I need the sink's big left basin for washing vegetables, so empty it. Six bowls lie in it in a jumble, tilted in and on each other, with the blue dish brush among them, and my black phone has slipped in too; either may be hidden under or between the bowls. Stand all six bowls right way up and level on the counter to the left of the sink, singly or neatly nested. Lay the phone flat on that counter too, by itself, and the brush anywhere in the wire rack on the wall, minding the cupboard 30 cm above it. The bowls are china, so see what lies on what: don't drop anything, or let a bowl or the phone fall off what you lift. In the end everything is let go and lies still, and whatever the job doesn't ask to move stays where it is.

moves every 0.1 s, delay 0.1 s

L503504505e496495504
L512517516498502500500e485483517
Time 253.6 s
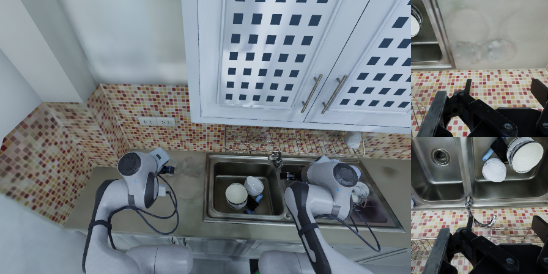C548 R602692358502588547400499506088e578648210 L447689366502588548400499507088e453648217

L528536532495504501500e472466537
L549558547492507502500e460449563
L570579554490510503500e457438589
L587594551489513504500e464435610
L565571536491510503500e479452589
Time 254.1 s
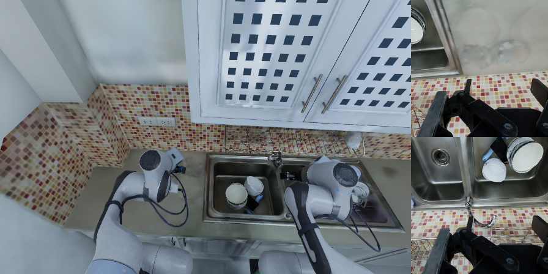C548 R602692358502588547400499506088e578648210 L462705376504590543401497514088e446638230

L567573525492511504500e495460591
L564568514494511504500e506471585
L564563506495511504500e511478577
L552551501496509503500e512485562
L530531502497505502500e510492540
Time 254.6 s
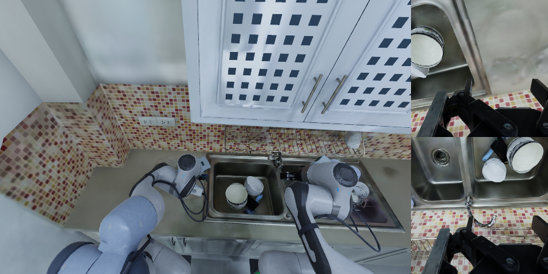C548 R602692358502588547400499506088e578648210 L489733380506594534405495530088e443624260

L511513505
L500499508
L498493508
L499493507
L499494506
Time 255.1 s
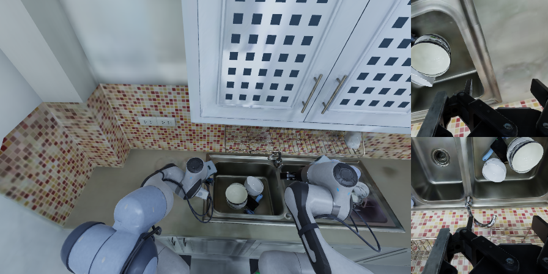C548 R602692358502588547400499506088e578648210 L495740380505595531406495533088e446622269

L500496504
L501498502
L501499500
hold
hold
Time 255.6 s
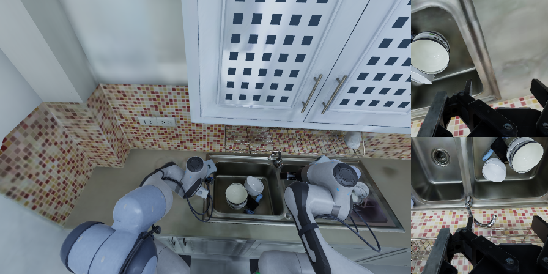C548 R602692358502588547400499506088e578648210 L495739381505594532406494533088e446622269

hold
hold
R518502499497498504500 L513506498499502501460
R536504497495497507500 L527513497497505501460
R552505496492495510500 L548522496495508503460
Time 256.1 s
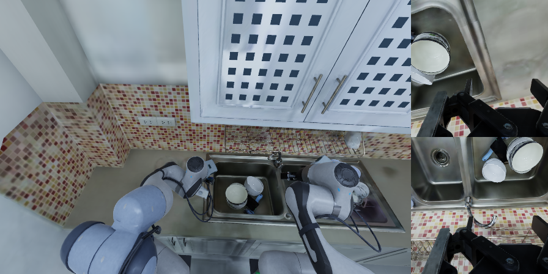C548 R603693358500588547400497506088e579647211 L496739381505595532406494534080e447622270

R561504496490495511500 L563530497493510504470
R564503498489494511500 L575536498491512504485
R564502499489494510500 L581541499490512504495
R561502501489494511500 L582544500490513504500
R559501502488493511500 L581546501490514505500
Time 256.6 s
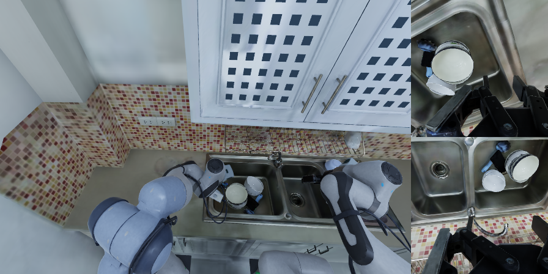C548 R625696353484591539402483501088e586640219 L519747376505597524412493547042e457622282

R557501503489493512500 L579547501490514505500
R556500504489493513500 L578548501489514504500
R539497506492495509500 L575551501489514504500
R522495508495497505500 L573554501489515504500
R506493508497498502500 L564555501490514503500
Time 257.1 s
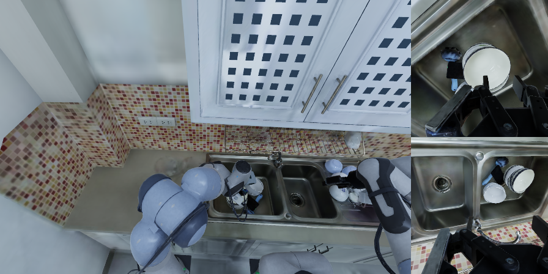C548 R646699351470592527405470498088e597632234 L547762374501599513422493562042e479628299

R497492506499498502500 L557556501491512502500
R495492503500498503500 L542554501491510501500
R495492502501498503500 L530552501492509501500
R497493502 L518537501494507500500
R498496502 L511522501495504499500
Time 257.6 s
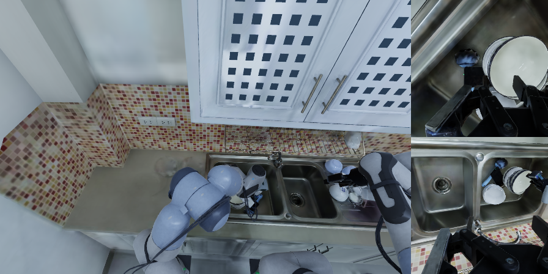C548 R647697352468592525405468497088e598630238 L563781373497600506432494573042e495640311

R499499502 L507509500496502498500
L505502499497501498500
L504501497497501497500
L503502496497501498500
L501502497497501498500
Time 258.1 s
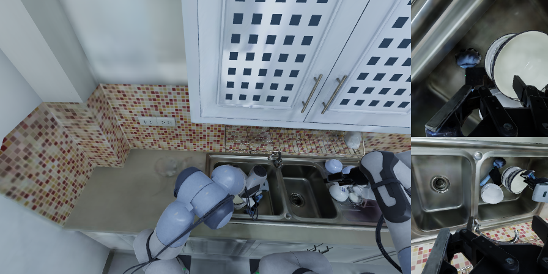C548 R646697353468591525406467496088e598630239 L565784374497600504433495574042e498643314

L500502498
L499502500
L499502500
hold
L500502499
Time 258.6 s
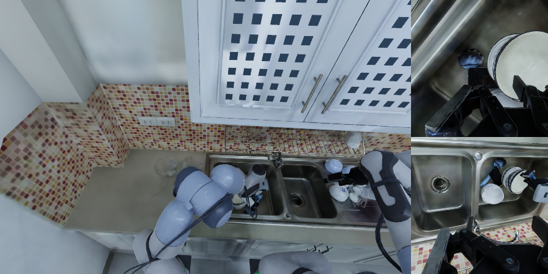C548 R647697353468591524405468496088e598629239 L565784373498600502434497575042e498643314

hold
hold
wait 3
L501511502
L501523503
L502531504
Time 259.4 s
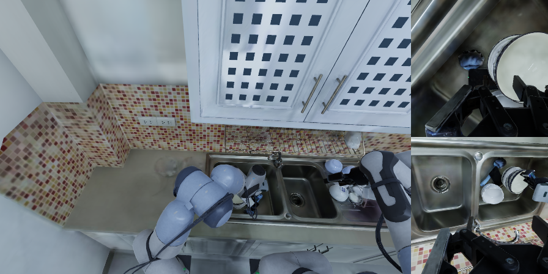C548 R647697353468591525406467496088e598629239 L565786373498600501434497575042e498644315

L502536505
L503534506
L503529507
L502523508
L502519508
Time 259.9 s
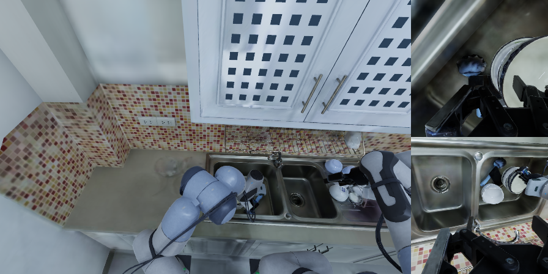C548 R647697353468591525406467496088e598629239 L565798372498600500434498575042e502650319

L501516508
L501514508
L501509508
L501505507
L501502507
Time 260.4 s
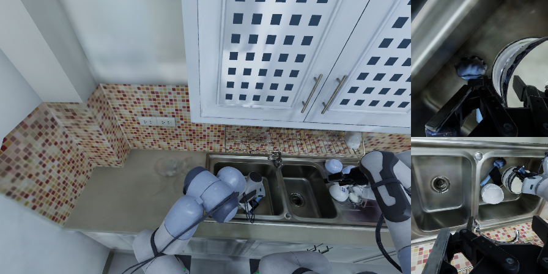C548 R647697353468591525406467496088e598629239 L565803372498600500434499575042e505654321

L500500507
L500500507503500500460
L500500506503500500460
L499500505502500500460
L499501503502500501474
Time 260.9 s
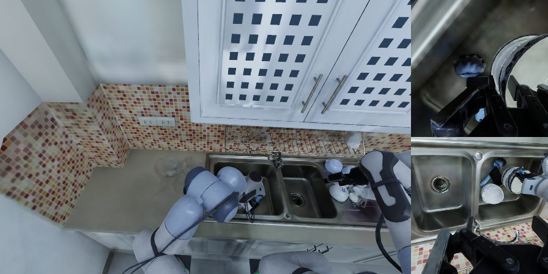C548 R647697353468591525406467496088e598629239 L566803373499600501433498574019e505654321

L500501501501500501488
hold
hold
hold
hold
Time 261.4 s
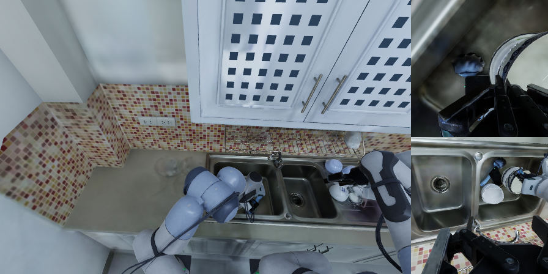C548 R647697353468591525406467496088e598629239 L566803374499600502434497575005e505654321

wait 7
L498495497
L496489495
L493480491
L491471488
L487457485
L483443483
L474430485501501500496
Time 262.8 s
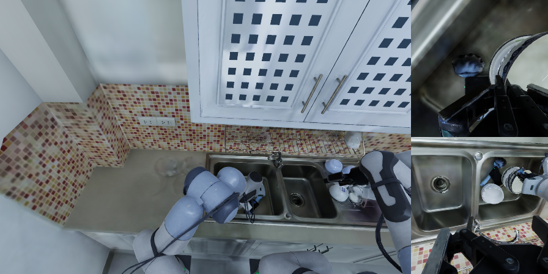C548 R647697353468591525405468496088e598629239 L565801373498600502433497574005e504652320

L466422487
L469436489
L473453491
L480470492
L486481494
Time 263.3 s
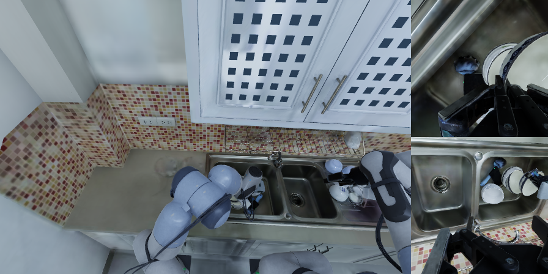C548 R647697353468591525405468496088e598629239 L559785372497600503432496573005e496641313

L489485495
L491485497
L493484498
L495484499
L498487498
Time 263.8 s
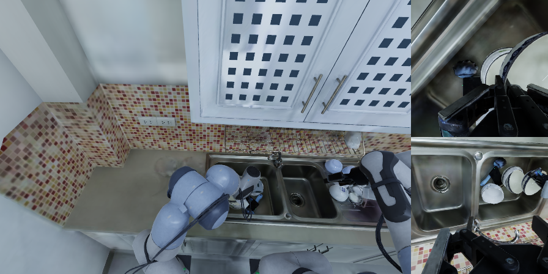C548 R647697353468591525405468496088e598629239 L556783371497600503433496574005e494639312

L501493498
L502498498
L502503499
L502504501
L502504502
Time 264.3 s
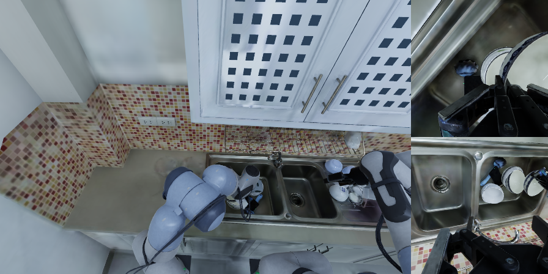C548 R647697353468591525405468496088e598629239 L556779370498600503434496575005e491637310

L502504502
L502504502
L502504502
L502504502
L503503502
L503502502
L503501503
L504500503
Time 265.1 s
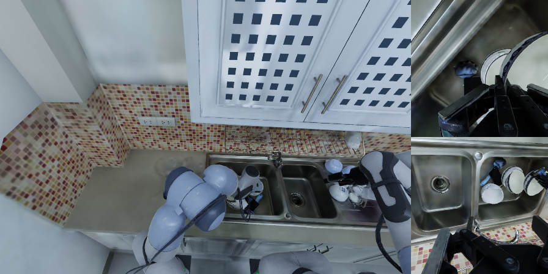C548 R647697353468591525406467496088e598630239 L555780370498600503434496575005e491637310

L503500503
L502500502
hold
hold
hold
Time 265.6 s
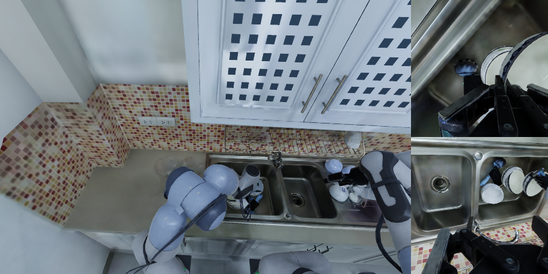C548 R647697353468591525406467496088e598630239 L556781371498600503434496575005e491637310

hold
L486486502500499501496
L472473504
L453458509501500502496
L437445511
L423440511502501501496
L415441508502501501496
L413448507
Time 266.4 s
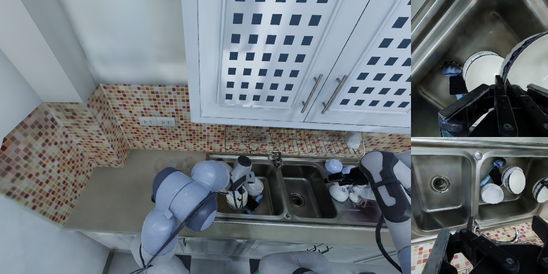C548 R647697353468591525406467496088e598630239 L541768379496600504433494574005e482632307

L414455506502501501496
L416462508
L417467510502501501496
L417472513502502502496
L417475515502502502496
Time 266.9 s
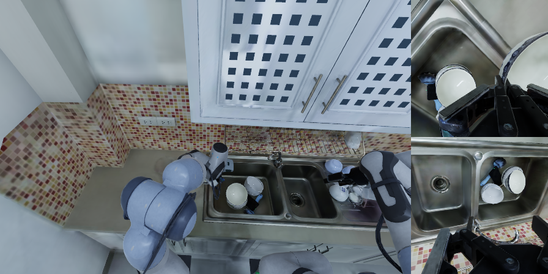C548 R647697353468591525406467496088e598630239 L510754389495600505432493573005e467625298

L417479516502502502496
L418482518502502502496
L419486519502502502496
L420488521502502502496
L421490525503502502496
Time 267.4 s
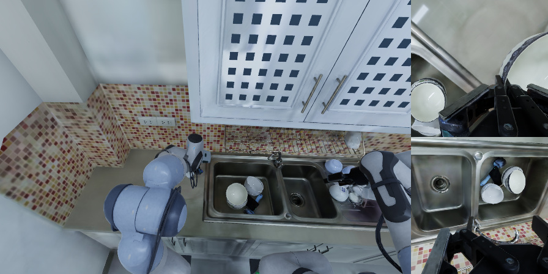C548 R647697353468591525406467496088e598630239 L479749400493600506432491573005e460624296

L422492529503502502496
L422497533503502502496
L423503537503502502496
L424510540502502502496
L425514542502502502496
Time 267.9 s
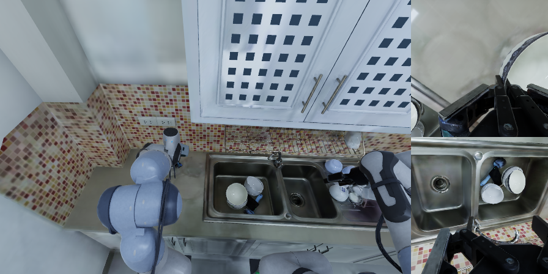C548 R647697353468591525406467496088e598630239 L448746410491599509433488573005e456625300

L425518544502501502496
L425520545502501502496
L428523544502501502496
L431524542503501503496
L440525538503501503496
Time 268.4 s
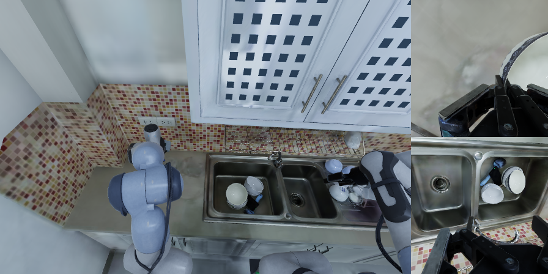C548 R647697353468591525406467496088e598630239 L421752423490599510433486573005e455631316

L448524535503501502496
L459523530
L466522527
L474521523502501501496
L479520520503501501496
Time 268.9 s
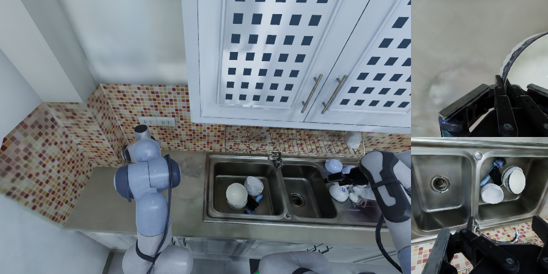C548 R647697353468591525406467496088e598630239 L403762432489599510434485573005e452641330

L486519516503501501496
L491518513503501501496
L494516510503501501496
L496513509503501501496
L497510508503501501496
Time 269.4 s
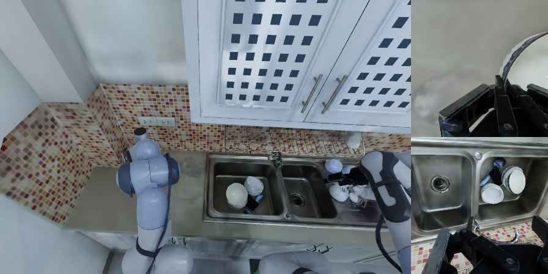C548 R647697353468591525406467496088e598630239 L400771435489599510434485573005e450646336

L496508507
L496506507
L496506507
L496503507
L496501506
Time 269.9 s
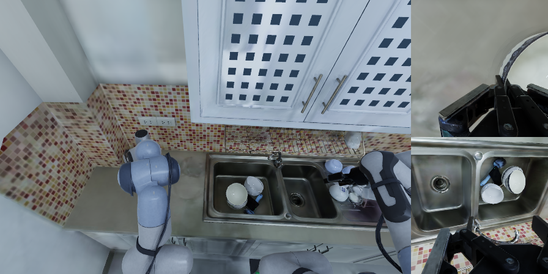C548 R647697353468591525406467496088e598630239 L400774435488599511434484573005e449648337

L496501505
L496501505
L496501505502501500536
L497501505502501500536
L497501504501501501536
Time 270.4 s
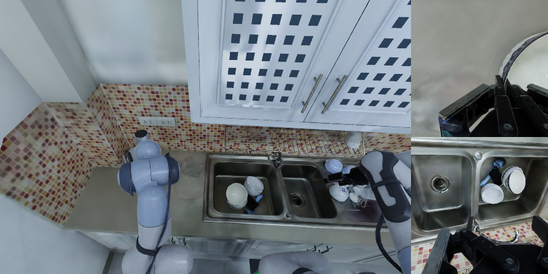C548 R647697353468591525406467496088e598630239 L399774436488599512434483573011e449649338

L499502502500501500523
L500503500500500500511
L500503499
L500502498
hold
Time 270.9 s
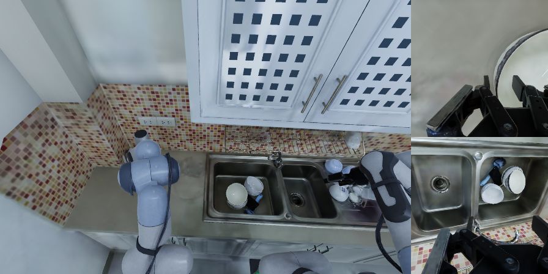C548 R647697353468591525406467496088e598630239 L399775437488598513434482573040e449649338

hold
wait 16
L503484497
L505469495
L519453490500498499500
L533444482499495499500
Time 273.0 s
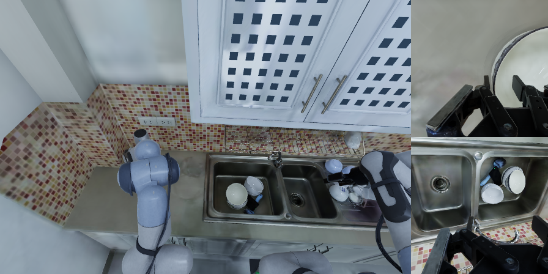C548 R647697353468591525406467496088e598630239 L399771438488598515434481573040e450647336

L553447474498493498500
L568453468498491498500
L578463464498490498500
L580470462498490498500
L580476462498489498500
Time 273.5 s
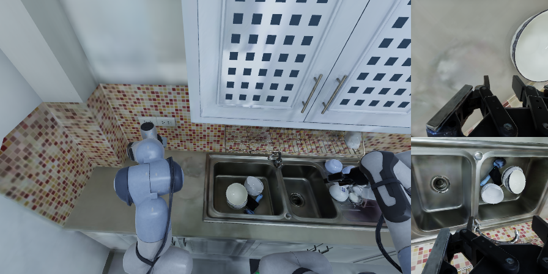C548 R647697353468591525406467496088e598630239 L419754432491599514427483567040e455635323

L578478463498489498500
L576480464499489498500
L576481465499489498500
L576483466500490498500
L577484467500490499500
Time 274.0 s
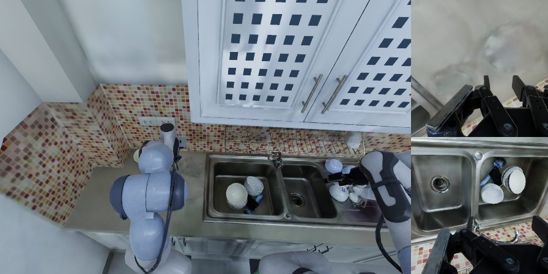C548 R647697353468591525406467496088e598630239 L450747421494599513418487556040e460628308

L577486468500490499500
L577488469500489499500
L577490470500489499500
L576492471500489499500
L575495472500489499500
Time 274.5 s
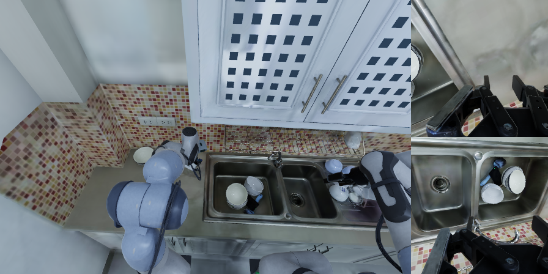C548 R647697353468591525406467496088e598630239 L482744410497599513411491545040e462624299

L574497473500489500500
L574500475500489500500
L574502476500489500500
L574506478501489500500
L574510481501489500500
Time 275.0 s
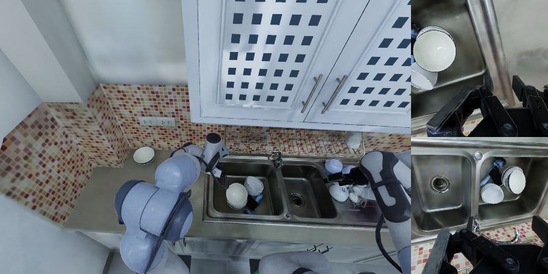C548 R647697353468591525406467496088e598630239 L512744398500599512406496533040e466624297

L575517486501489501500
L577522491501489501500
L578530497502489501500
L579536500502489500500
L577546502502489500500
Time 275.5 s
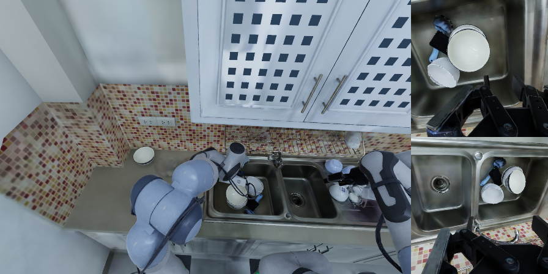C548 R647697353468591525406467496088e598630239 L540749387502599512402499520040e474627299

L574552504502490500500
L567561507502490500500
L561568509502490500500
L548570513502490500500
L537570516502491500500
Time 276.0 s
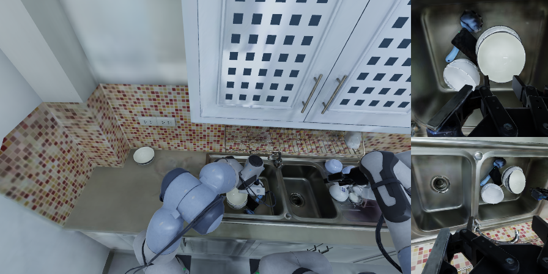C548 R647697353468591525406467496088e598630239 L564768383503599512400502508040e491636309

L526563518503492500500
L518557519503493500500
L512538516503495501500
L509521513503497502500
L508508510503498502500
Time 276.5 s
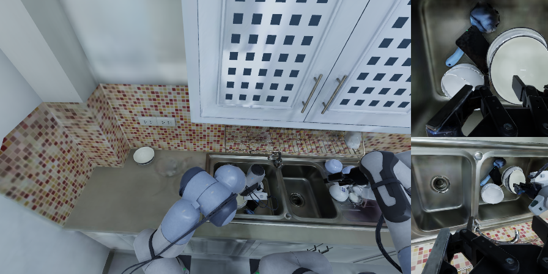C548 R647697353468591525406467496088e598630239 L570788385504599513400504499040e502648317

L507502508503499502500
L506501507502499502500
L504503506
L503504505
L502505503
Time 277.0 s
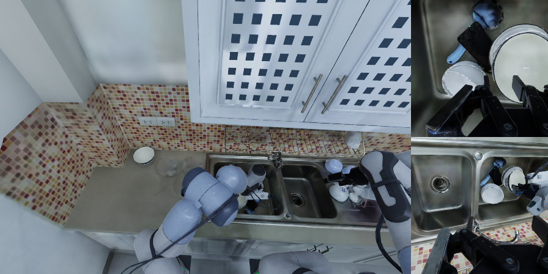C548 R647697353468591525406467496088e598630239 L572788387504599514400504498040e504650317

L501505502
L500503501
hold
hold
L499498500
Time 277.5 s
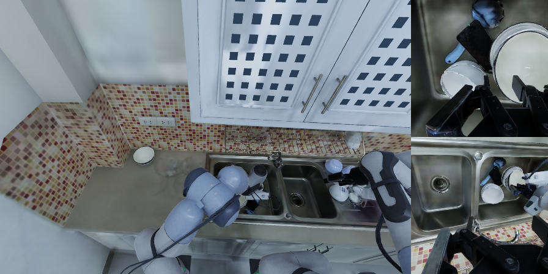C548 R647697353468591525406467496088e598630239 L573790387502599515400503498040e505652318

L499498499
L499498499
L499498499
L499498499
L499498499
L499498499
L499498499
L500510501
L500522504
L501531506500500499500
L502539508
L505539510
L506537511
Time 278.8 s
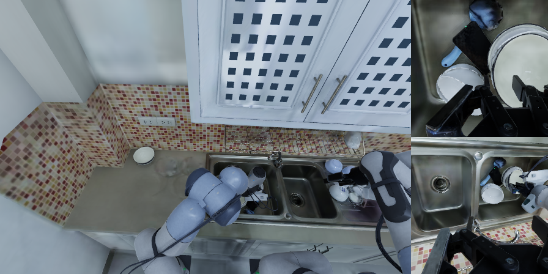C548 R647697353468591525406467496088e598630239 L572796387501599514400502498040e507655319

L506531511
L506527511
L506522510
L506520509
L505515508
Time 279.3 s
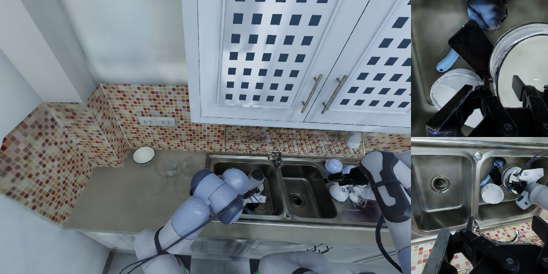C548 R647697353468591525406467496088e598630239 L572805389501599514400501498040e510661322

L505511507
L504508507
L504507506
L503506506501500497460
L503507505500500497460
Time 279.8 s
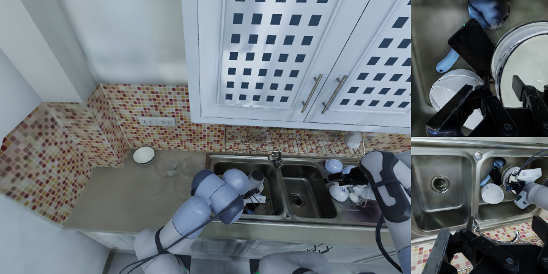C548 R647697353468591525406467496088e598630239 L573807389501599514400502498040e511663323

L502507504500500498461
L502505502500500499476
L503503500499501499491
L502502499499501499495
L501501499499501499495
